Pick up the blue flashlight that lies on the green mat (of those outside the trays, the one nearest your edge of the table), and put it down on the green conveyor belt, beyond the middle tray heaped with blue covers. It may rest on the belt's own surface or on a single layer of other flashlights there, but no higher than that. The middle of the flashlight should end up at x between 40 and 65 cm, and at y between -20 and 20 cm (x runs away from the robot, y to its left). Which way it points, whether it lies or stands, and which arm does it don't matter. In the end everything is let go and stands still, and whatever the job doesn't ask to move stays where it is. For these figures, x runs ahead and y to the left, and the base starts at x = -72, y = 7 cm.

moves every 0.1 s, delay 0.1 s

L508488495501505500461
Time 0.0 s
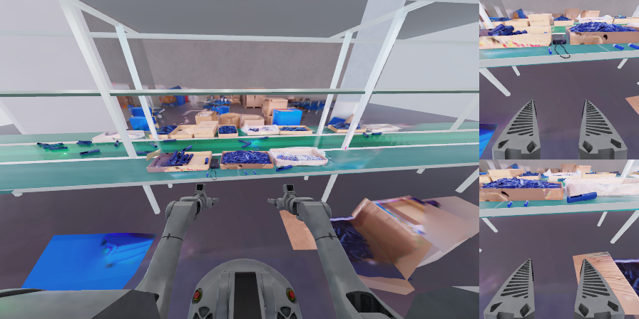C529 R556663406500566575600500500119e550603262 L449663410499568573600501501119e435603263 E500530

L517476491501510499461
L528461484502517499479
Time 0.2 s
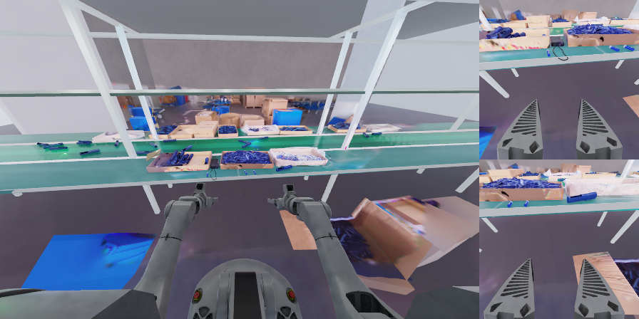C529 R556663406500566575600500500119e550603262 L451660410502567574600500496089e434603262 E500530

L533451480502521499500
L534446478503522500500
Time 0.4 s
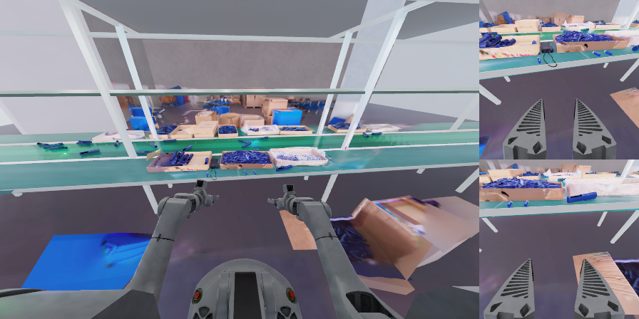C529 R556663406500566575600500500119e550603262 L458651406513566574599499484078e428602261 E500530

L534446478503522500500
L529456481502518500500
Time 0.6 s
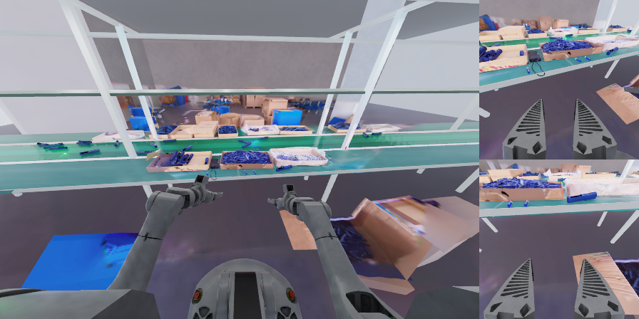C529 R556663406500566575600500500119e550603262 L465640402525564572595499469079e421600261 E500530

L521464487502514500500
L512481494501508500500
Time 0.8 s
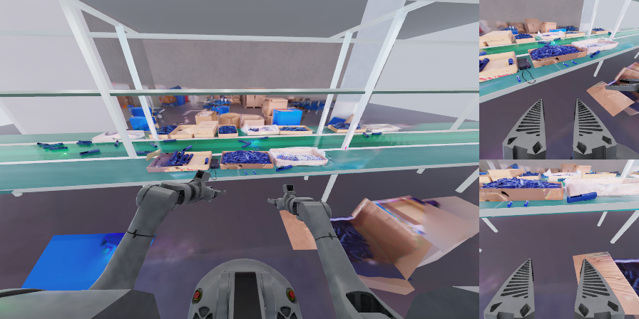C529 R556663406500566575600500500119e550603262 L471632398534563570591499458079e415597262 E500530

L503493499
hold
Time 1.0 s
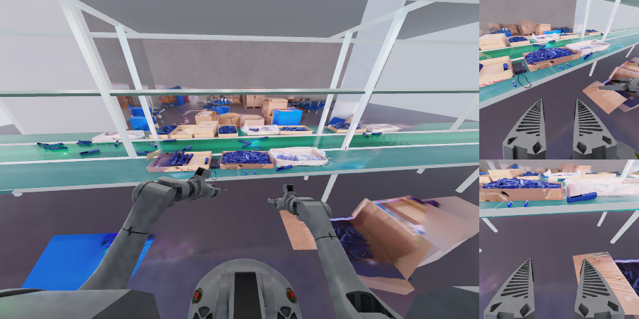C529 R556663406500566575600500500119e550603262 L473629397536563569589499454079e413596263 E500530

L502500499
L502500499
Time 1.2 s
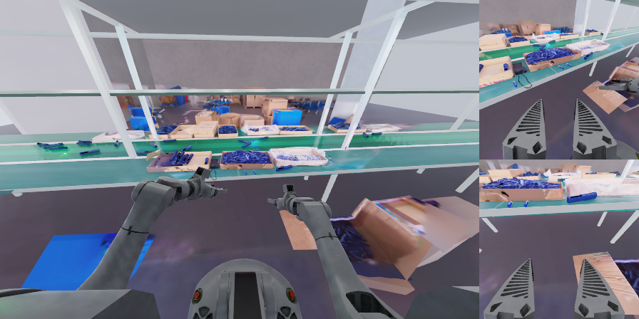C529 R556663406500566575600500500119e550603262 L473629397536563569589499454079e412595263 E500530

L502500499
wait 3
B505500495
B509500489
B514500485
B518500481
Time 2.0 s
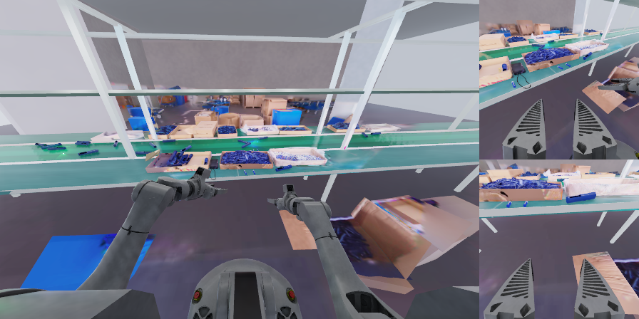C529 R556663406500566575600500500119e550603262 L473629397537563569588499453079e412595263 E500530

B520500480
B520501480
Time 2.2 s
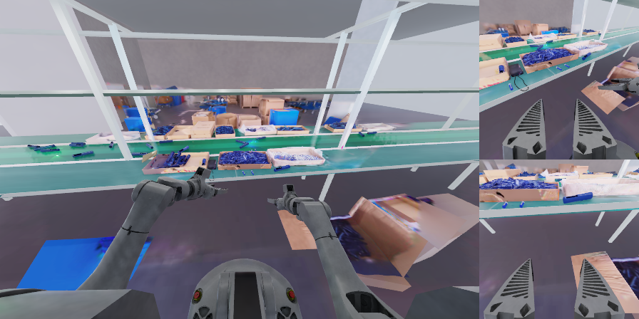C529 R556663406500566575600500500119e550603262 L473629397537563569588499453079e412595263 E500530

B521501480
B521501481
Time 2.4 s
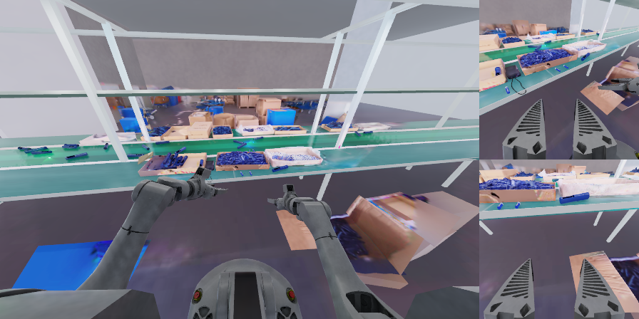C529 R556663406500566575600500500119e550603262 L473629397537563569588499453079e412595263 E500530

B521500481
B521500480
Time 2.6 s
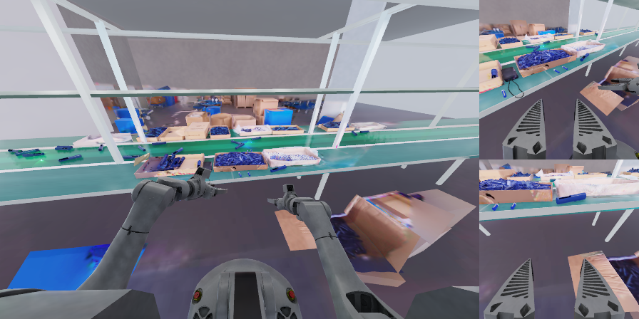C529 R556663406500566575600500500119e550603262 L473629397537563569588499453079e412595263 E500530

B521500480
B520500480
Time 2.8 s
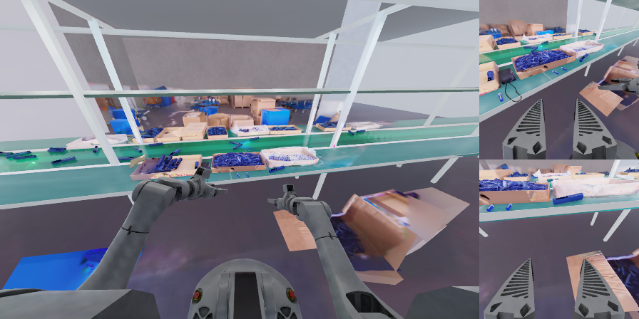C529 R556663406500566575600500500119e550603262 L473629397537563569588499453079e412595263 E500530

B520500480
B520499481
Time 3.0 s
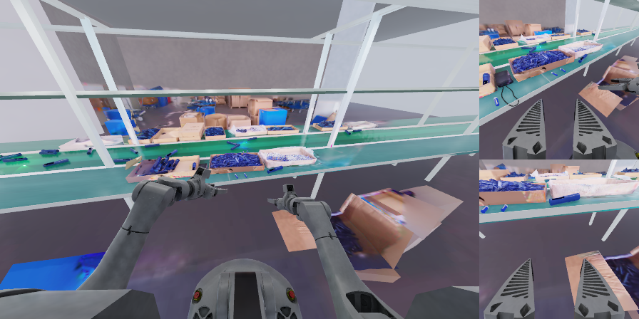C529 R556663406500566575600500500119e550603262 L473629397537563568588499453079e412595263 E500530

B521499481
B521499481
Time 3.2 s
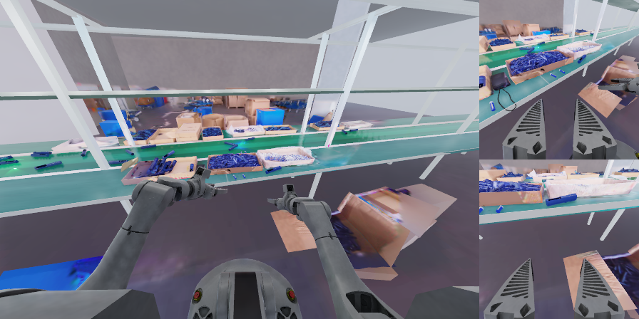C529 R556663406500566575600500500119e550603262 L473629397537563568588499453079e412595263 E500530

B521499480
B521499480
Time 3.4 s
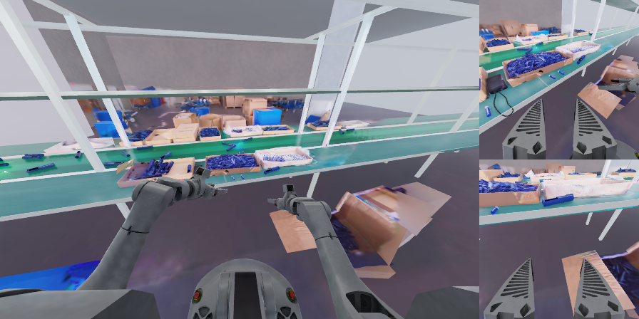C529 R556663406500566575600500500119e550603262 L473629397537563568588499453079e412595263 E500530

B521499480
B521498480
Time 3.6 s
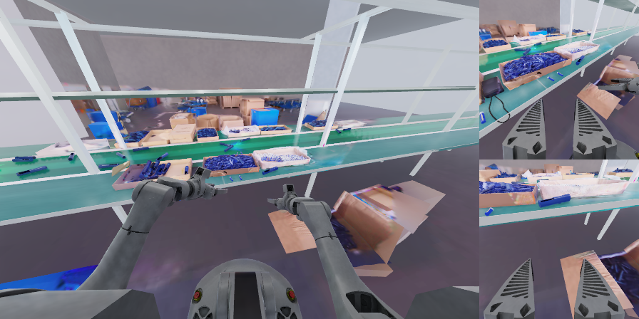C529 R556663406500566575600500500119e550603262 L473629397537563568588499453079e412595263 E500530

B521498481
B521498481
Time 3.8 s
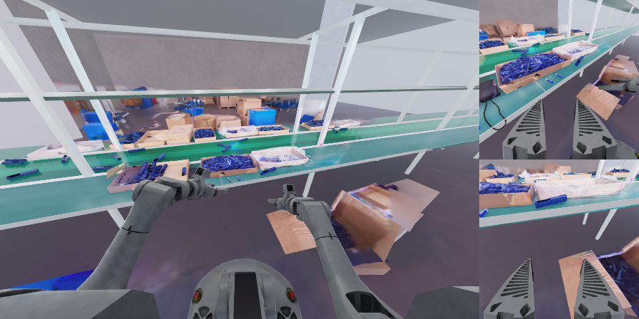C529 R556663406500566575600500500119e550603262 L473629397537563568588499453079e412595263 E500530

B521499481
B521499480
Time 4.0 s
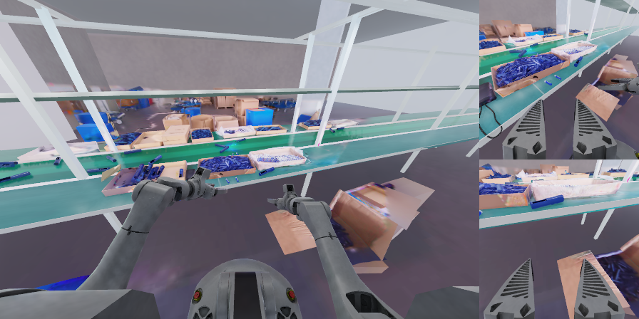C529 R556663406500566575600500500119e550603262 L473629397537563568588499453079e412595263 E500530

B521499480
B521499480
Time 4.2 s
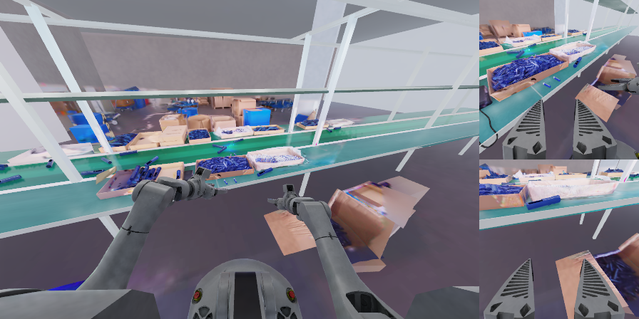C529 R556663406500566575600500500119e550603262 L473629397537563568588499453079e412595263 E500530

B521498480
B521498480
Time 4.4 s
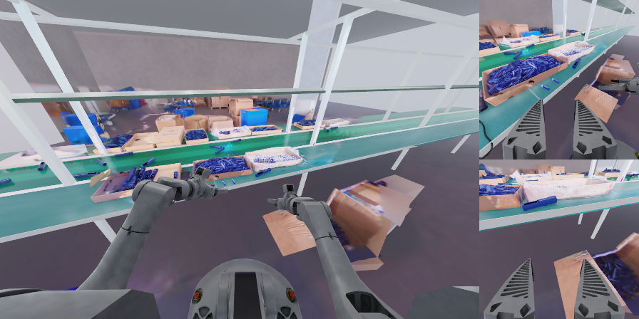C529 R556663406500566575600500500119e550603262 L473629397537563568588499453079e412595263 E500530

B521498481
B522499481
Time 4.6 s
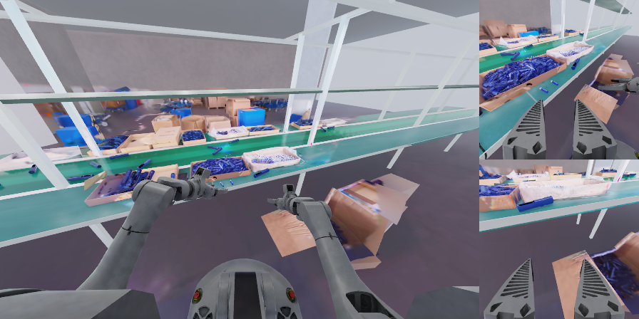C529 R556663406500566575600500500119e550603262 L473629397537563568588499453079e412595263 E500530

B522499481
B522499480
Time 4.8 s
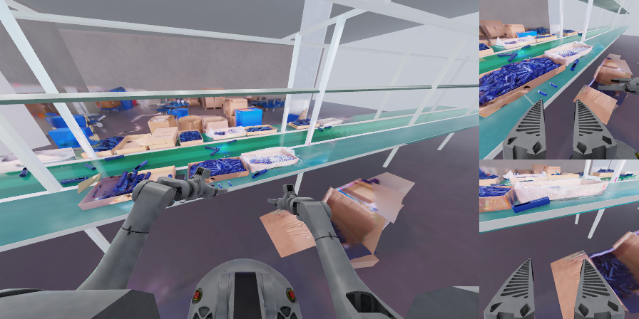C529 R556663406500566575600500500119e550603262 L473629397537563568588499453079e412595263 E500530

B521499480
B521499480
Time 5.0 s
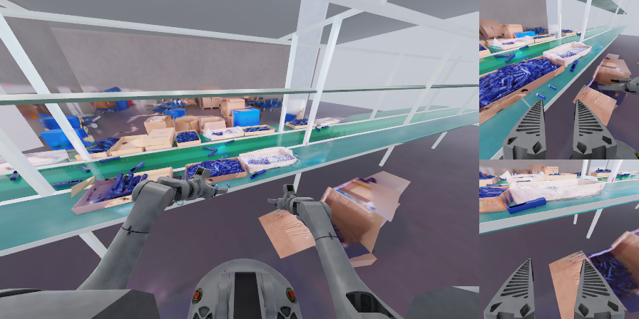C529 R556663406500566575600500500119e550603262 L473629397537563568588499453079e412595263 E500530

B521499480
B521499480
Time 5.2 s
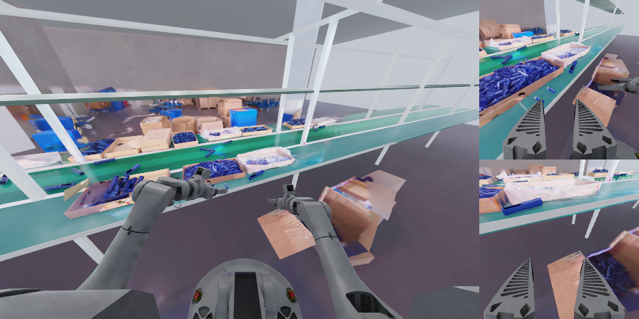C529 R556663406500566575600500500119e550603262 L473629397537563568588499453079e412595263 E500530

B521499480
B521499480
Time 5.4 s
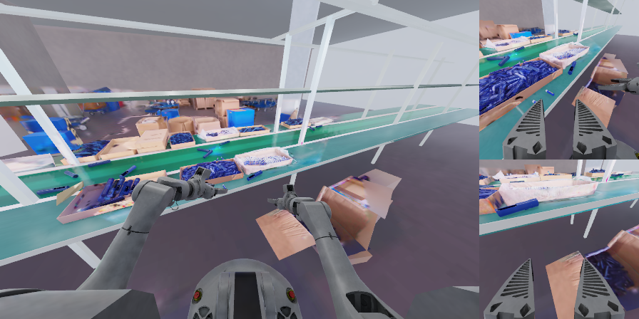C529 R556663406500566575600500500119e550603262 L473629397537563568588499453079e412595263 E500530

B521498481
B521498481
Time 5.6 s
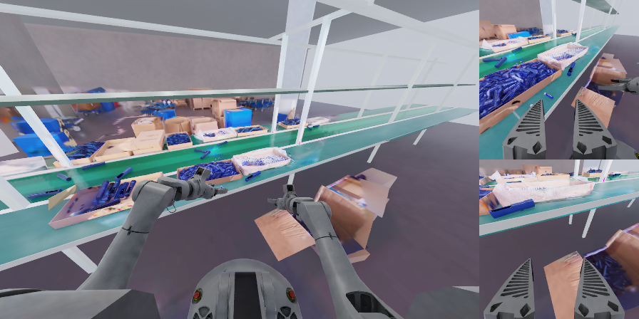C529 R556663406500566575600500500119e550603262 L473629397537563568588499453079e412595263 E500530

B522498481
B522499480
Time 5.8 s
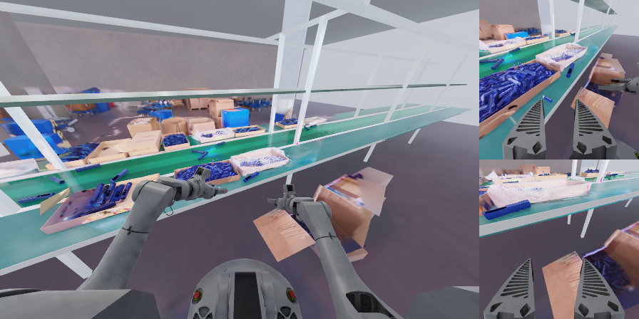C529 R556663406500566575600500500119e550603262 L473629397537563568588499453079e412595263 E500530

B522499480
B522499480
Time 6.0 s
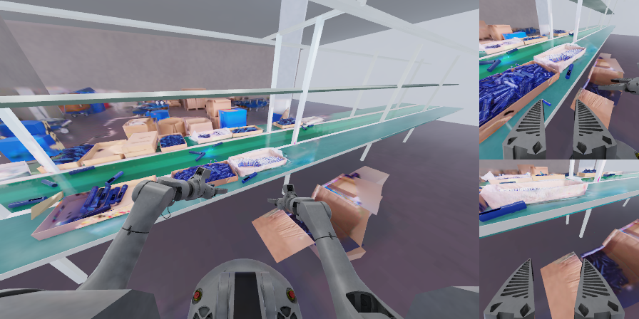C529 R556663406500566575600500500119e550603262 L473629397537563568588499453079e412595263 E500530

B521499480
B521499481
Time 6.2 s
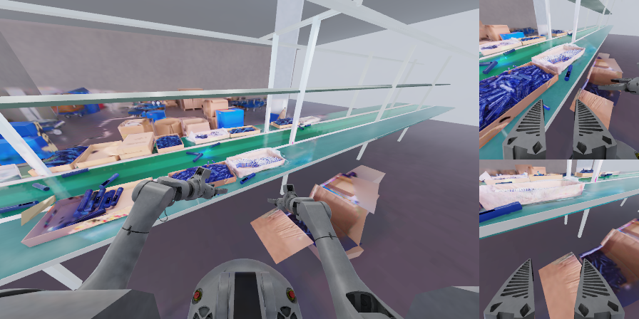C529 R556663406500566575600500500119e550603262 L473629397537563568588499453079e412595263 E500530

B521499481
B517499486
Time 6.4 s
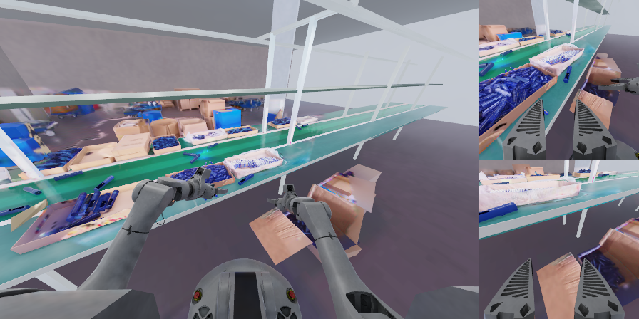C529 R556663406500566575600500500119e550603262 L473629397537563568588499453079e412595263 E500530

B512499492
B508499496
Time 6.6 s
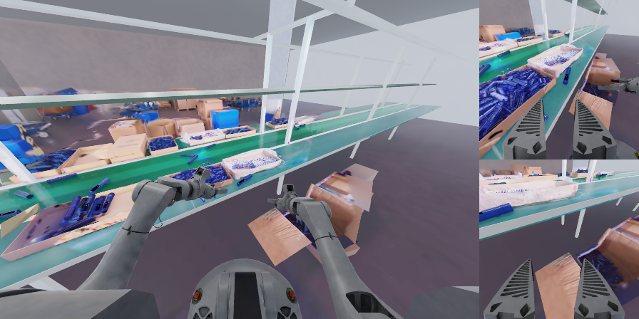C529 R556663406500566575600500500119e550603262 L473629397537563568588499453079e412595263 E500530

hold
hold
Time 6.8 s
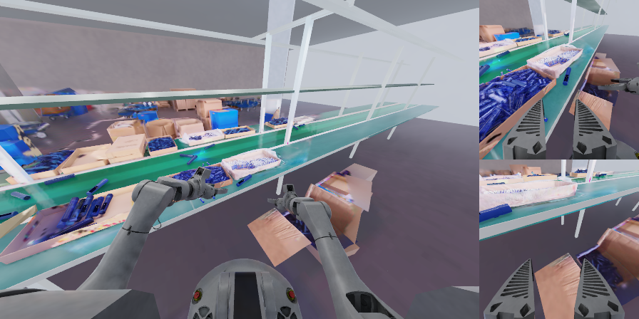C529 R556663406500566575600500500119e550603262 L473629397537563568588499453079e412595263 E500530

hold
hold
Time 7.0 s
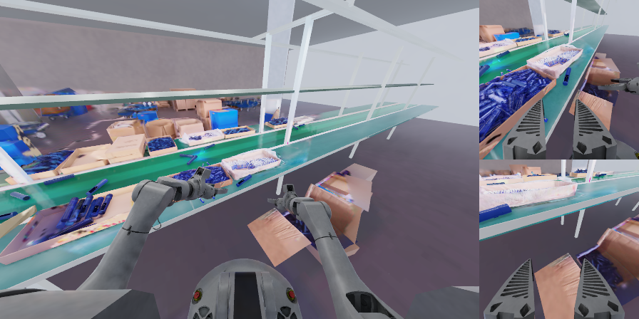C529 R556663406500566575600500500119e550603262 L473629397537563568588499453079e413595263 E500530

hold
L511500510
L523501520500499500500
L535502534
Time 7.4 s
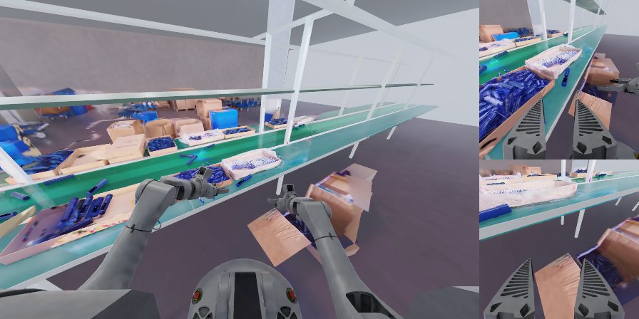C529 R556663406500566575600500500119e550603262 L477629399537563568588499453079e414596266 E500530

L545501543501497500500
L541498540
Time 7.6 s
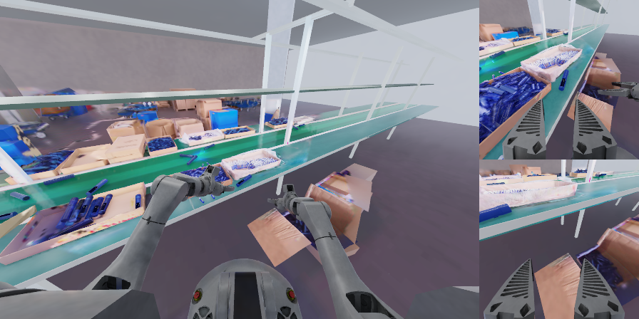C529 R556663406500566575600500500119e550603262 L484631405536564568589499454079e420596272 E500530

L534496533
L516497520
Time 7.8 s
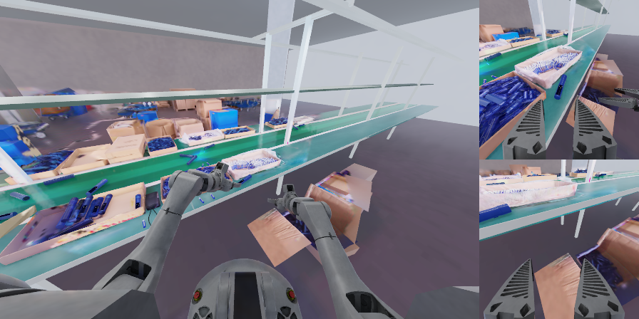C529 R556663406500566575600500500119e550603262 L492631412536563569589499455079e426595279 E500530

L505497509
L498499503
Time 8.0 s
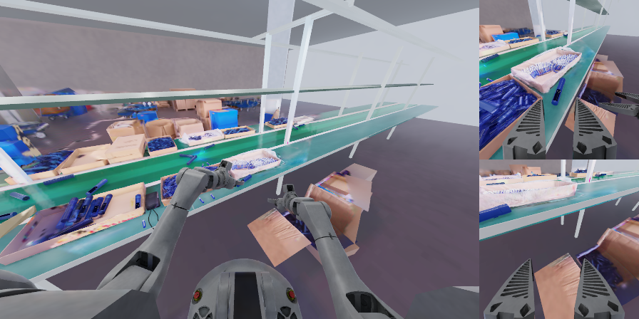C529 R556663406500566575600500500119e550603262 L496630415536563569589499455079e429595282 E500530

L497500502
L497500502
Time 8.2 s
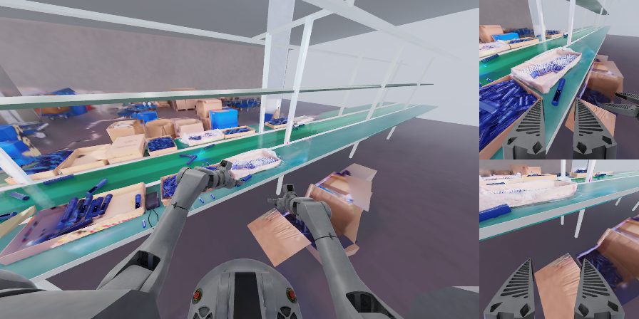C529 R556663406500566575600500500119e550603262 L496630415536563569589499455079e429595282 E500530

L498500502
hold
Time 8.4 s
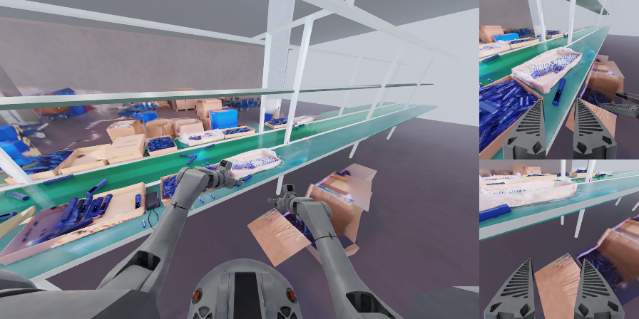C529 R556663406500566575600500500119e550603262 L495630415535563570589499455079e429595282 E500530

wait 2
B503503495
B504508489
B506513484
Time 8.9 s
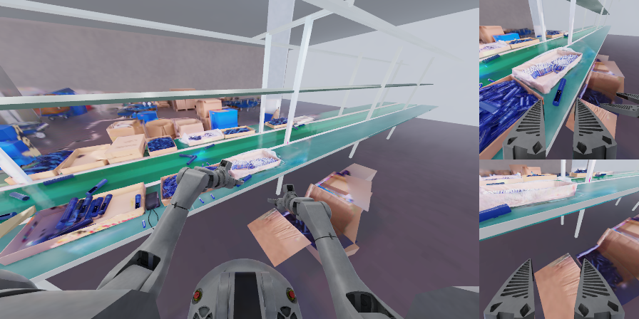C529 R556663406500566575600500500119e550603262 L495630415535563570589499455079e429595282 E500530

B506517481
B507520481
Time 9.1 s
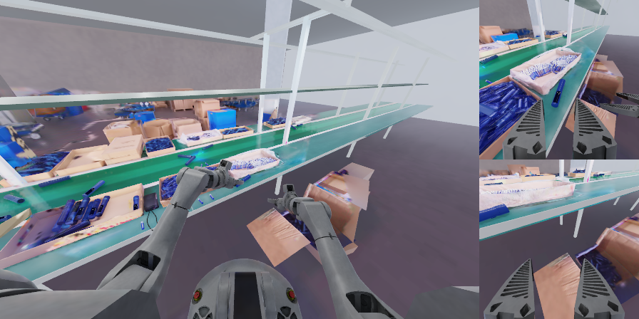C529 R556663406500566575600500500119e550603262 L495630415535563570589499455079e429595282 E500530

B506521481
B506521481
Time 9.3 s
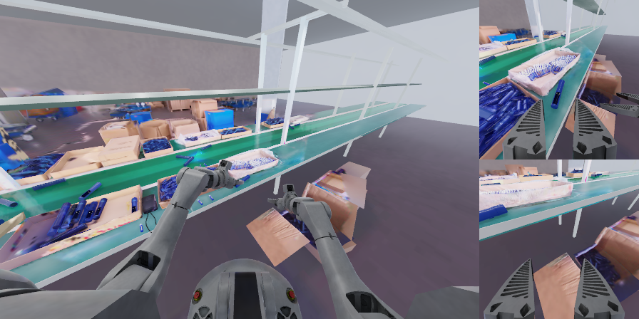C529 R556663406500566575600500500119e550603262 L495630415535563570589499455079e429595282 E500530

B506521481
B506521481
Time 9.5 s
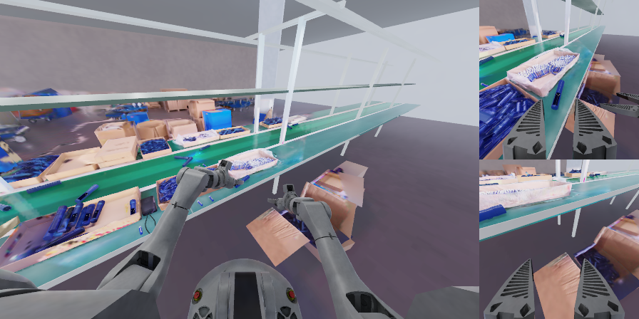C529 R556663406500566575600500500119e550603262 L495630415535563570589499455079e429595282 E500530

B506522481
B506522480
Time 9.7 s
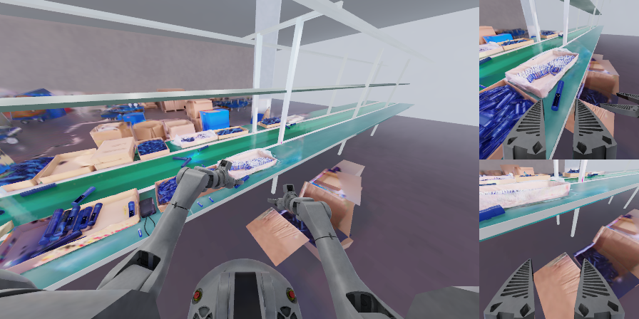C529 R556663406500566575600500500119e550603262 L495630415535563570589499455079e429595282 E500530

B506522480
B506522480
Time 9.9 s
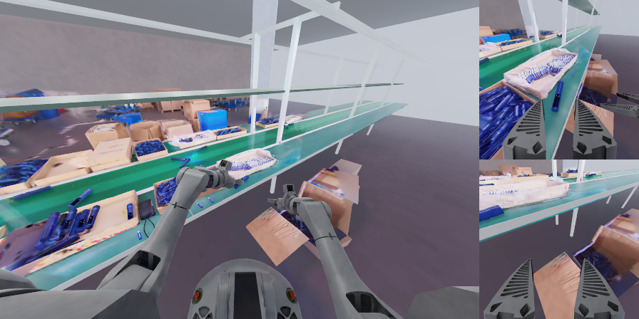C529 R556663406500566575600500500119e550603262 L495630415535563570589499455079e429595282 E500530

B506522481
B506522481
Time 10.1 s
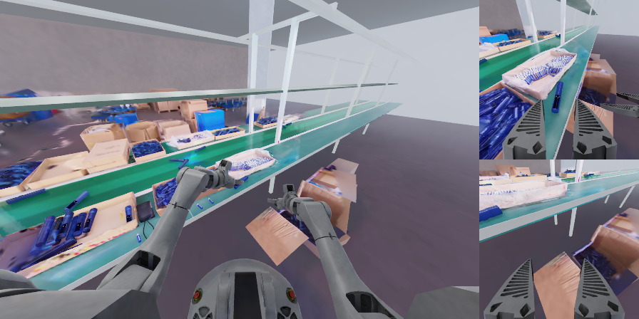C529 R556663406500566575600500500119e550603262 L495630415535563570589499455079e429595282 E500530

B506522481
B506522481
